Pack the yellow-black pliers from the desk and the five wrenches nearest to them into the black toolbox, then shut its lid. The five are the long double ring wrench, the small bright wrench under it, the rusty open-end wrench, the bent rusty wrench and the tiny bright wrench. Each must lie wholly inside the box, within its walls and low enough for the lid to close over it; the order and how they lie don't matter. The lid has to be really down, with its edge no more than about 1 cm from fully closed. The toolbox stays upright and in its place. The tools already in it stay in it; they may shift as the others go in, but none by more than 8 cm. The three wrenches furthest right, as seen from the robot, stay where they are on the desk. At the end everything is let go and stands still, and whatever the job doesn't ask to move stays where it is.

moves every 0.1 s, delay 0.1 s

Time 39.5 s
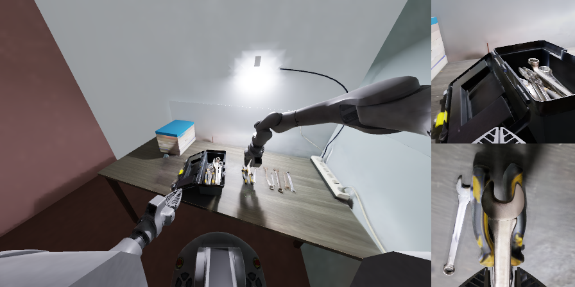C530 R554635410503593537400501505021e597521318 L455627354525528593594514470000e421577194 E500530

R477489500
R476489500
R470487499502501500490
R462484499
R476491499
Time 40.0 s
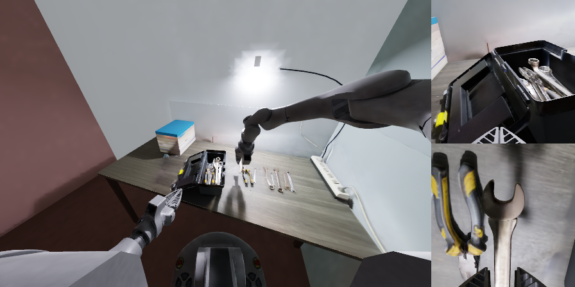C530 R540628409504592538400501507021e592519321 L455627354525528593594514470000e421577194 E500530

R476493500501501500490
R469493499
R460492498502501501490
R476498499
R475501497
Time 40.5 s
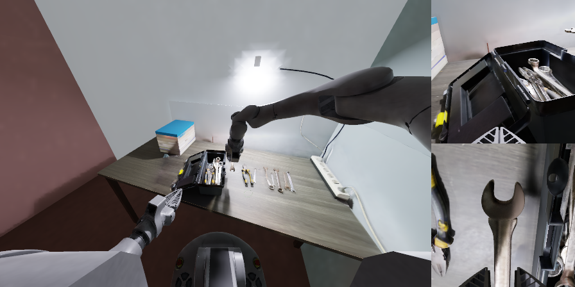C530 R526623409504591541400501508021e584518324 L455627354525528593594514470000e421577194 E500530

R468502496500501500490
R461501497
R475502498
R475503498501501500490
R469503498
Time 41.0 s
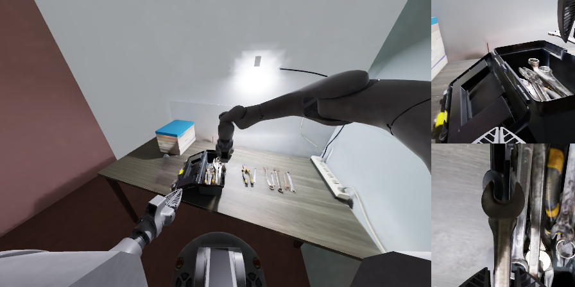C530 R512623408504591541400501509021e575519326 L455627354525528593594514470000e421577194 E500530

R460503496
R475503497500501500490
R484517498
R486530499
R486533498
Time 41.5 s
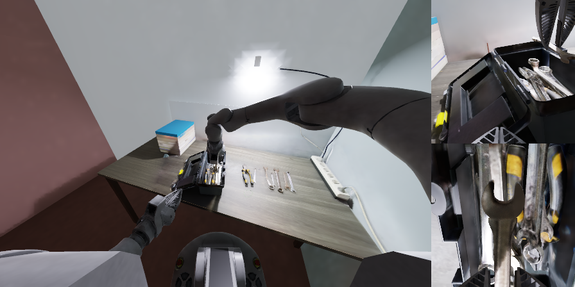C530 R500626407505591542401501510021e565524327 L455627354525528593594514470000e421577194 E500530

R494535498
R499537500
R501533499
R501528499
R501516500501501500514
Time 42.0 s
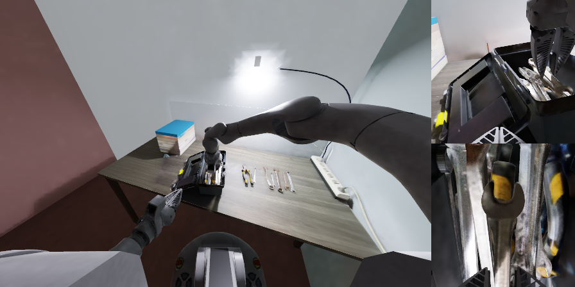C530 R497641406505591541401500510021e560533326 L455627354525528593594514470000e421577194 E500530

R501508500501501500512
R501504500500500500511
R502504500
R502504500
R501503500
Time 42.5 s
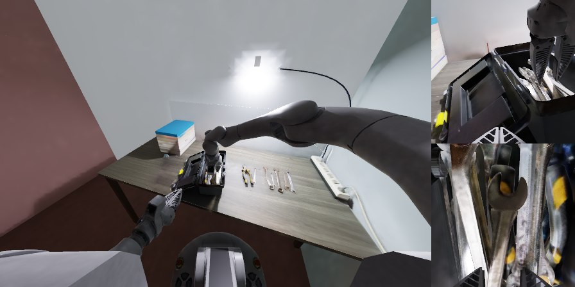C530 R497643407505591542401500511030e559535326 L455627354525528593594514470000e421577194 E500530

hold
R501487500
R502473501
R503456501
R505448501
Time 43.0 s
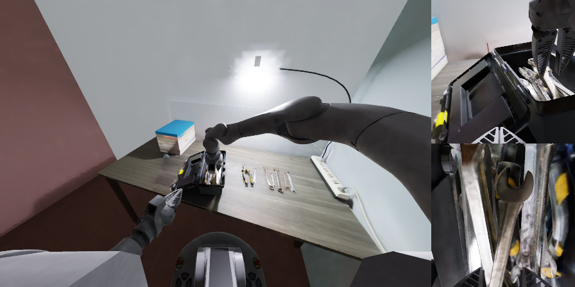C530 R499638406505591542401501511030e562531326 L455627354525528593594514470000e421577194 E500530

R518461502
R529477503500501500500e526475500
R532487502499501500500e525480498
R529488502499501501495
R527491501499501501495
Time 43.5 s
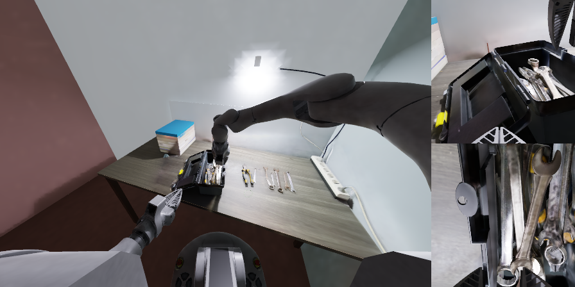C530 R510625407506591541401501512030e572520327 L455627354525528593594514470000e421577194 E500530

R524494501
R519494501
R513495501
R514489501
R518484501
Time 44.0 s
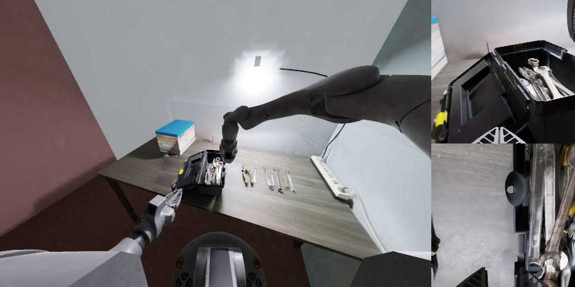C530 R520623407505591540401500513026e580517325 L455627354525528593594514470000e421577194 E500530

R513487502
R504493502
R499497500
R499498500
R499498500
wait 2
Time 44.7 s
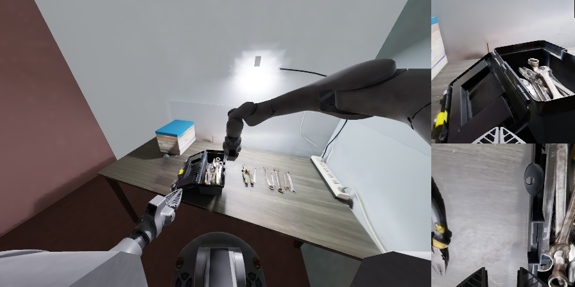C530 R524619407505591540401500513026e583514324 L455627354525528593594514470000e421577194 E500530

hold
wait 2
R507504505e502502500
R528513516500501501500e511508497
R559526527501502502500e524515492
R587541525e534520487
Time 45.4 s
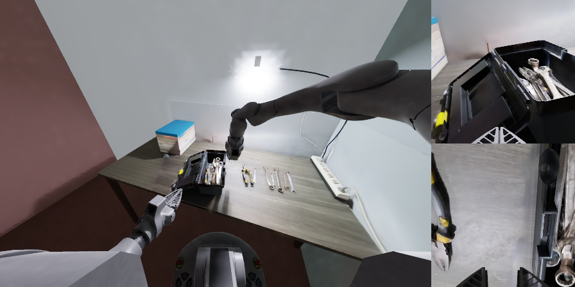C530 R530621411504591541401499512026e586516322 L455627354525528593594514470000e421577194 E500530

R607551513498503501500e538523482
R615555497495504500500e538524479
R612553481494504499500e534522478
R593545473494503499500e527517480
R561530477495502499500e517512487
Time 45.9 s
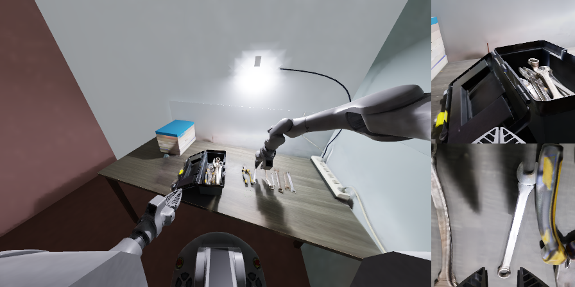C530 R580645412505593537401499515026e603525314 L455627354525528593594514470000e421577194 E500530

R527513489497502500500e506506495
R507505496
R502503499
R501503499
R501503498
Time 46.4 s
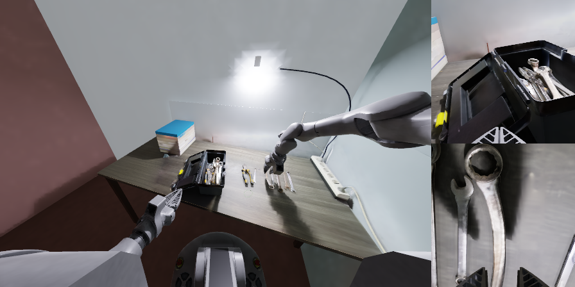C530 R591649409506594534401500517026e606527311 L455627354525528593594514470000e421577194 E500530

R500503498
R500503499
R500502500
hold
hold
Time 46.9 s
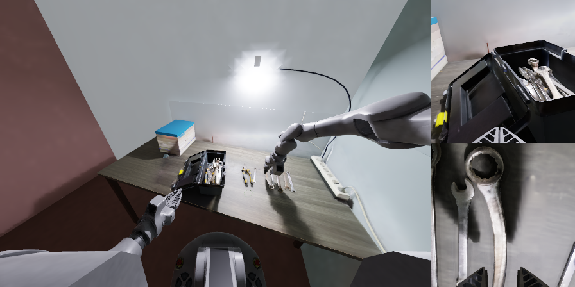C530 R591650408506594533401500517026e606528311 L455627354525528593594514470000e421577194 E500530

hold
R501506500
R501512501
R502515501
R502515502
R502512502
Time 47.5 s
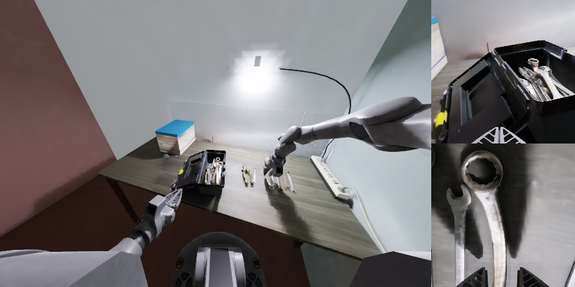C530 R591654408505594533402500517026e605530312 L455627354525528593594514470000e421577194 E500530

R502508502
R502504503
R501502503
R501501503
R501501503
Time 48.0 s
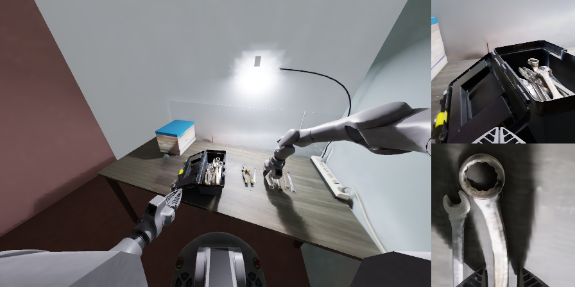C530 R591657408506594533402500517026e604532312 L455627354525528593594514470000e421577194 E500530

R501500503
R501500503
R501501503501500499494
R501501503501500499494
R501501502501500499495
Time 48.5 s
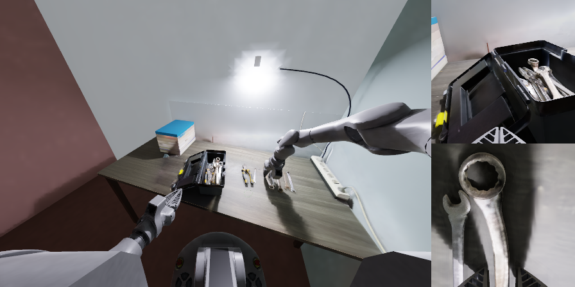C530 R592658408506594533402500518021e604532312 L455627354525528593594514470000e421577194 E500530

R500502501
R500501501500500500491
R500501501500500500491
R500500501500500500485
R499500500500500500487
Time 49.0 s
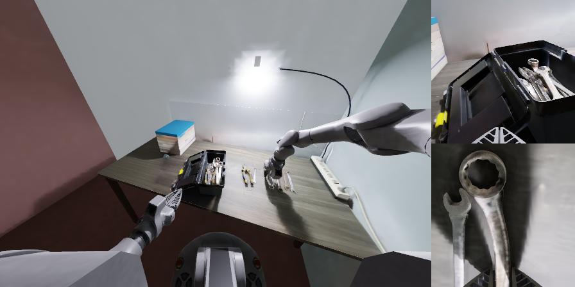C530 R592658408507594534402501518013e604532312 L455627354525528593594514470000e421577194 E500530

R499497500500500500488
R499493500500499500488
R499488501
R501484501
R502479501
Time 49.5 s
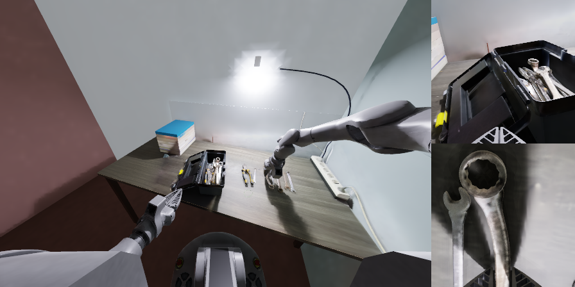C530 R591656408506594534401500517012e605531312 L455627354525528593594514470000e421577194 E500530

R501475501
R500482502
R500492501
R500498499
hold
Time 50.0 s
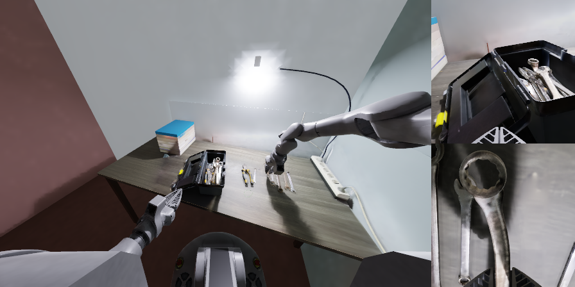C530 R592649408506594534401501517012e606527311 L455627354525528593594514470000e421577194 E500530

hold
hold
hold
hold
hold
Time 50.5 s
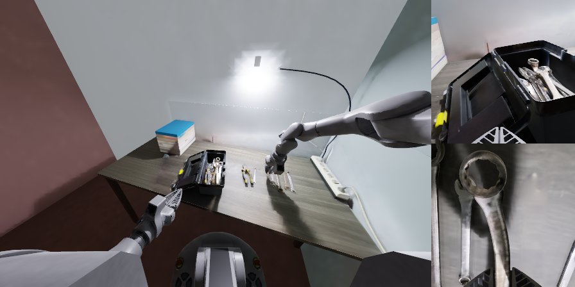C530 R592649408506594534401501517012e607526311 L455627354525528593594514470000e421577194 E500530

hold
R486495500
R472490499501500500490
R475491503
R474489505
R469487503502500500490
R460484504503499501490
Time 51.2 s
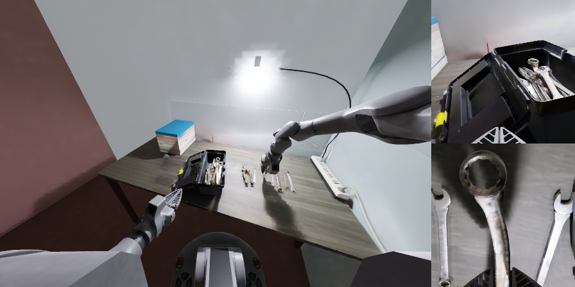C530 R582646406507594533401501517012e606524312 L455627354525528593594514470000e421577194 E500530

R472488504
R473488504502499500490
R467487503
R459485503503499501490
R472488503503499501490
